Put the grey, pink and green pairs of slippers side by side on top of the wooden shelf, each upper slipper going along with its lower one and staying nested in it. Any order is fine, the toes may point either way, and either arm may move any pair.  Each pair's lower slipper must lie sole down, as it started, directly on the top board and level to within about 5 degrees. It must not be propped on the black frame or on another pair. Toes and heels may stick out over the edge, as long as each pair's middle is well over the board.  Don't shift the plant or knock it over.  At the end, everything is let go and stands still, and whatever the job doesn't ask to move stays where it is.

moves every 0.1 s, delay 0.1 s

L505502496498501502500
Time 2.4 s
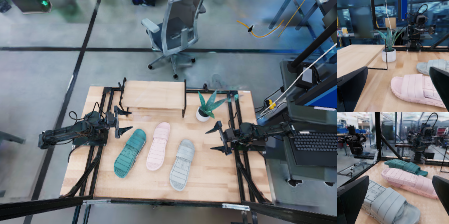C565 R552717307402505479479498598080 L447717339598507516516503401080

L511505493497503505500
L519508490495505508500
L524510489493507511500
L532514488492510515500
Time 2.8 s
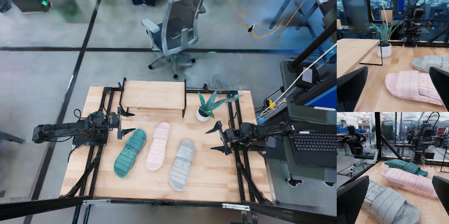C565 R552717307402505479479498598080 L453720336598516511511500401080

L538517490491512518500
L542518490492513519500
L544519489492514520500
L543518486493513520500
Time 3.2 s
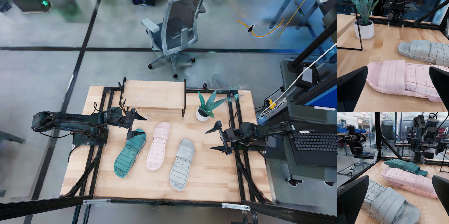C565 R552717307402505479479498598080 L465727332592539494498489401080

L541518484495511520500
L533519487496509516500
L526521491498507512500
L516519497499503506500
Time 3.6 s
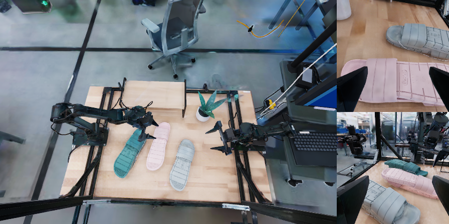C565 R552717307402505479479498598080 L481735326576561477487480403080

L509515500
L503509502
L501503501
hold
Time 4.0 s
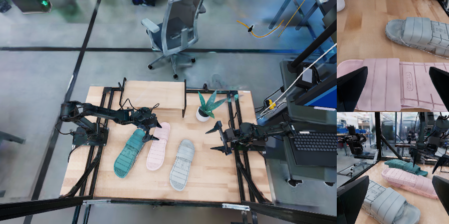C565 R552717307402504479479498598080 L485741325572564475485479403080

hold
L501509508
L504517515500499501500
L505521516
L505520512500499501500
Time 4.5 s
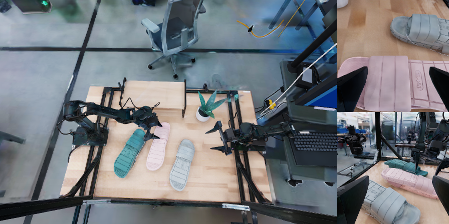C565 R552717307402504479479498598080 L486745329572565476487478403080

L504519504
L504518498
L503513496
L503508498
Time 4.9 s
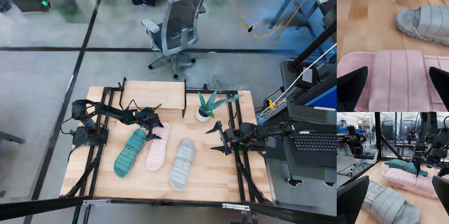C565 R552717307402504479479498598080 L488753330572565476486479403080

L501504500
hold
hold
hold
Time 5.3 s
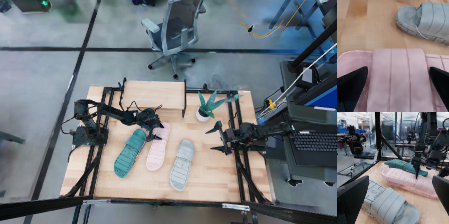C565 R552717307402504479479498598080 L488754329572565476487479403080

R498502499500501498500 L500500500500500500460
R496503498499503496500 L500500500500500500460
R494505497498505494500 L500500500500500500460
R492507497497507493500 L500500500500500500460
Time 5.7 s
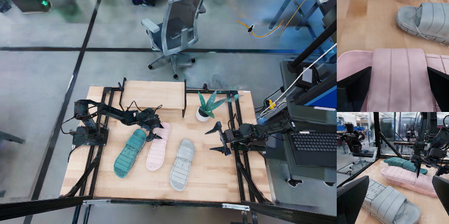C565 R551718306402507480480498598080 L488754329572565476487479403067

R488509496497509490500 L500494495500500500460
R486510495496510488500 L500488490
R483512495494511487500 L502475489
R480515495493512485500 L506463491
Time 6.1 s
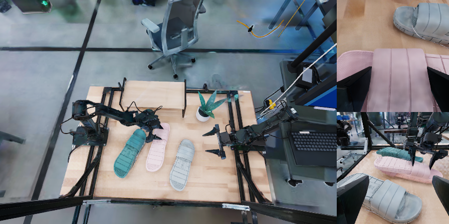C565 R546722304403522493493505600080 L488751327571566476487479403067

R478517495493513485500 L507450497500499499490
R478518495493513485500 L506443502500498499490
R479518495492512486500 L501438509
R480517495492511487500 L496437514500498499490
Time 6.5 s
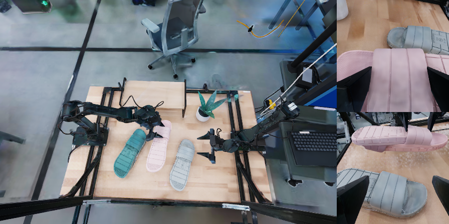C565 R538729302410543506513513598080 L490732326572566477488479403067

R482517496493509489500 L491444523500498499490
R484516497493508491500 L489452529500498499490
R486517497495506494500 L489466539500497499490
R487518496496505496500 L489474545
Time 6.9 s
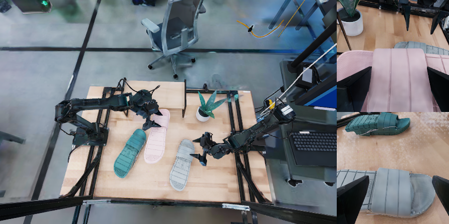C565 R531736301418556513528519594080 L488712336573565479492478403067

R491516497498503498500 L490484554500498500490
R493511498 L491490561501497500490
R497506500 L492496563
R499502500 L492499563501498499490
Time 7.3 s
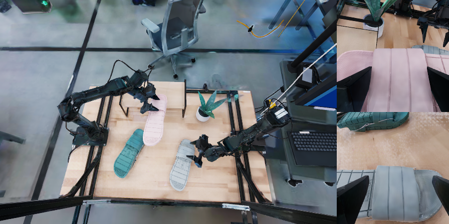C565 R528741300420558514532521592080 L485706359573566482496478402067

L493500563500497499490
L492501563500497500490
L493501560500498500490
L493501557501498499490
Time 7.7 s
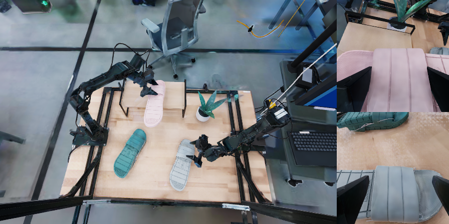C565 R528741300420558515532521592080 L482708385574565485499478402067

L494501548
L495501539500499500490
L497500527
L498499519500499499490
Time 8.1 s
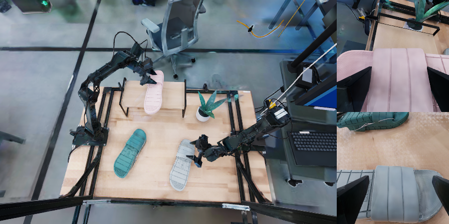C565 R528741300420558514532521592080 L481709403574565486501478402067

L499498510
L500498503
L500498500
hold
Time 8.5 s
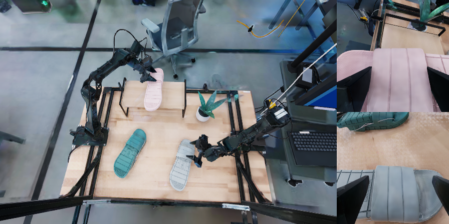C565 R528741300420558514532521592080 L480710407575565487502478402067

L500497500
L500498500
L500498500
L500498499
L500498500
L500498500
L500498500
L500498500
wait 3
R497506498 L499503499
R495512496500501499500 L498508499501501500490
R493514495 L498511499
R492514496499502499500 L498512500
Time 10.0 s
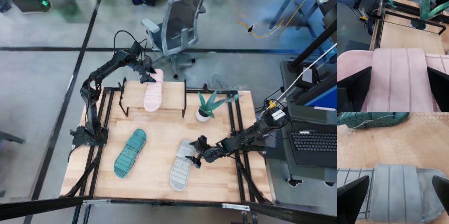C565 R526744299421559515532520592080 L480712406575565486501478402067

R492515497 L499510500
R492517498 L500509500
R495513499 L500507500
R497509499 L500505500
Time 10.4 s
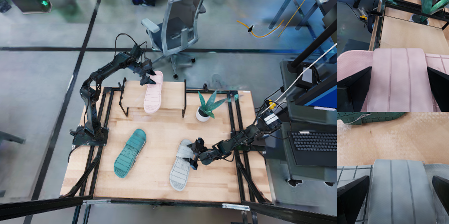C565 R523750298421559516534521592080 L479716406575565486501479402067

R499504500 L500502500
hold
hold
hold
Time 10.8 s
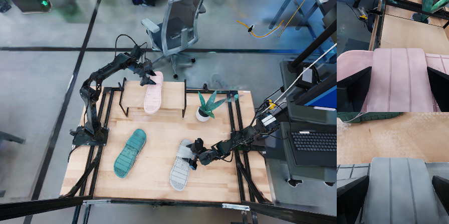C565 R523752298421559516534521592080 L479717406575565486501479402067

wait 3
R500500500500499500460 L500500500500500500514
R500500500501500500460 L500500500499500500514
R500500500500500500460 L500500500500500500512
R499500500500500500460
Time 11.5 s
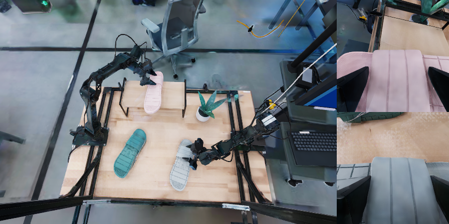C565 R523752298421559515534521592072 L480716406575564486500478402078

R500501500500500500460 L500502500
hold
hold
L498496500
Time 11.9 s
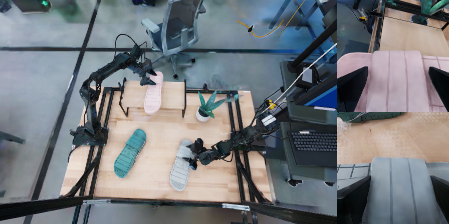C565 R523752298421559515534521592071 L480716406575564486500479402079

L496491500
R499492501 L493484496500501500500
R498485502 L490480492500502500500
R493472506500499500490 L485478482501503500500
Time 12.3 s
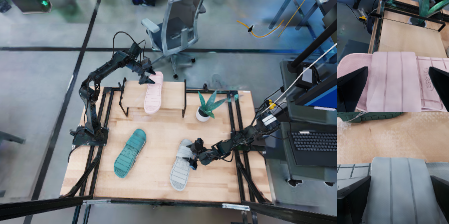C565 R523751298421560516534520592071 L477711405575565486500478402079

R490464510500498501490 L482479475501504500500
R485453517500497501490 L479483464501505500500
R482448522500496501490 L477487458500505500500
R479444528500496501490 L476493455500506500500
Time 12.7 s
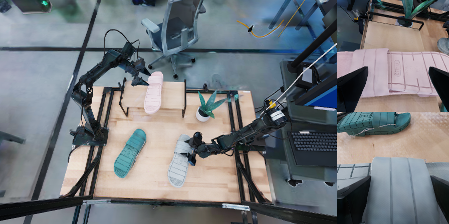C565 R518736303421560514531520593071 L470703394574564482494479402079

R479445531500495502490 L476499453500506500500
R482447536501495501490 L477506453499506500500
R483449539501494501490 L479509452499506500500
R486454545500494501490 L481513452499506500500
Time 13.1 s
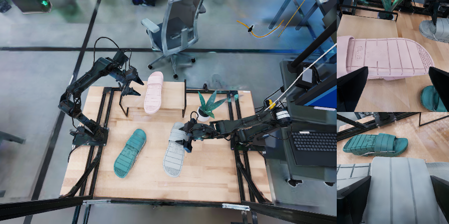C565 R510716317420560508525521594071 L460702376573564476486479403079

R489458550500494501490 L483516452499506500500
R494466554500493501490 L485519453499506500500
R497472558501493501490 L486520453499507500500
R501481561501494501490 L489523453498507500500
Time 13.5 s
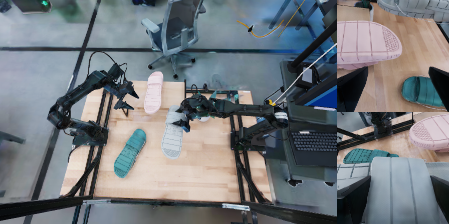C565 R507701338420559501517522596071 L452708357571563469478478405079

R504486563501494500490 L490525453498507500500
R506493563500494500490 L492529456498506500500
R506495563501494500490 L493532458498507499500
R505499563501494501490 L495536463497507499500
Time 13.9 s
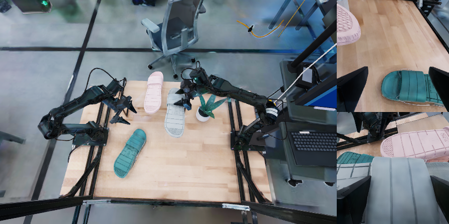C565 R509697364420559494510523597071 L448718338568562461469476408079

R505500563501494501490 L496538467496507500500
R502506559500495500490 L497537472496506500500
R499510556500496500490 L498535478497505500500
R496513544 L500529484498504500500
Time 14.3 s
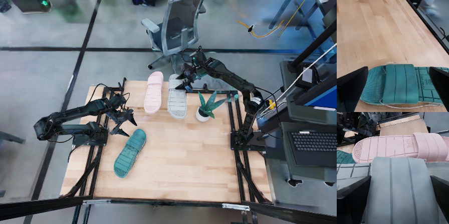C565 R511699386420559489504523597071 L446730326565560453461472412079

R494513535 L500525487498503500500
R493511523 L501518492
R494509515 L501514495
R497503507 L501507497
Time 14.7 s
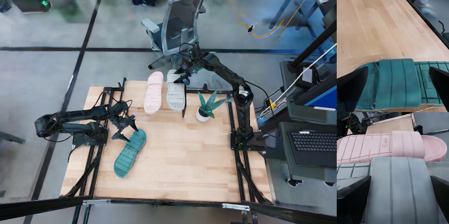C565 R509706402420559487502524597071 L446741321563558448457471415079

R499499501 L500503499
R500497499
R500498499
R500498500
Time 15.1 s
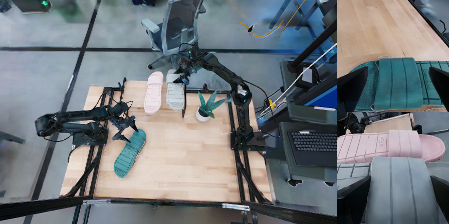C565 R508707403420559487502524597071 L446742320563558449457470414079

R500498500
R500498499
R500498499
R499497499
R499497499
R500497500
R500497500
R500498500
R500498499
R500498499
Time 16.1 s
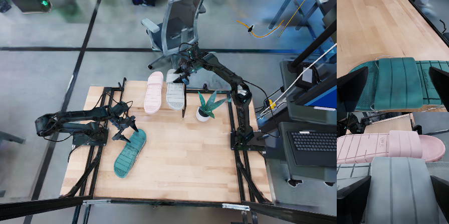C565 R508707403420559487502524597071 L446742320563558448458470415079

R500498499
R500498499
R498503499 L501506496
R496509499 L502513493500499500500
R496511499 L502517491499498500500
R497512499 L502516491
R498512500 L502517492
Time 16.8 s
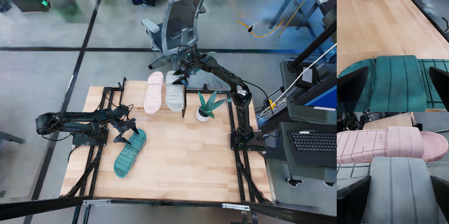C565 R507710403420559487501524597071 L446746318563558449458470414079

R499509500 L503517492
R500505500 L502513495
R500503499 L501508497
L500504499
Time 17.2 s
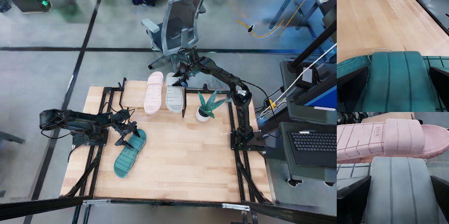C565 R507715402420559487502524597071 L447752315564558449459470414079

L500502499
R500498500
R500498500
R500497500
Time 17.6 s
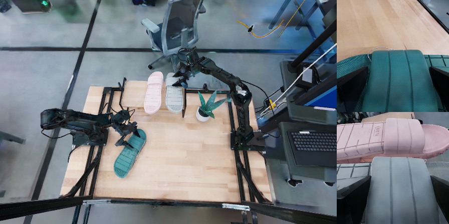C565 R507715402420559487502523597071 L447753315564558449459470414079

hold
R500498500
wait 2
R500498500
R500498500
hold
R500499500501499500514 L500500500500500500460
R499499500501499501510 L500500500500500500460
R500499500500500500508 L500500501500499500460
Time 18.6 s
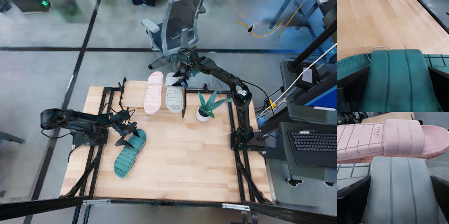C565 R507714402420558487501523597075 L447753315564558449459470414071

L500500500500500500460
L500500500500500500460
hold
hold
